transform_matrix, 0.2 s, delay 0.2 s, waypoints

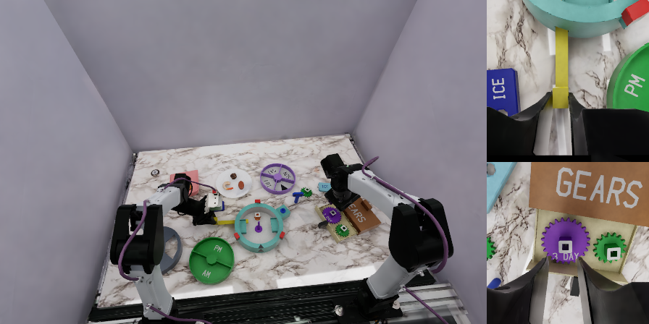R 325 -310 89, 20 -44 -88, -90 -43 1, 32. L 333 162 48, -4 -77 -64, -100 5 0, 15. Camera -100 73 882, 65 -4 -76, -9 -100 -2
right matrix: 0.378 -0.904 0.200 0.325 -0.792 -0.427 -0.436 -0.310 0.479 0.007 -0.878 0.089; gripper: 0.032
left matrix: -0.034 -0.999 -0.041 0.333 -0.636 0.053 -0.770 0.162 0.771 0.000 -0.637 0.048; gripper: 0.015

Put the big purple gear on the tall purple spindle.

right matrix: 0.382 -0.903 0.199 0.325 -0.793 -0.430 -0.432 -0.307 0.475 0.007 -0.880 0.081; gripper: 0.033
left matrix: -0.033 -0.999 -0.043 0.334 -0.632 0.054 -0.773 0.162 0.774 0.001 -0.633 0.047; gripper: 0.001
